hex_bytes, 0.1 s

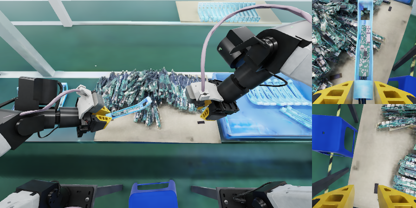R 139 375 184, -43 90 -12, -18 4 98, 24. L -164 416 186, 75 60 30, 40 -5 -91, 20. Camera 559, 0 87 49, 100 1 0

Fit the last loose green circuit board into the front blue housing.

7FD7F38048118057F9C2B7AD7F176585E7FB7A9E9A
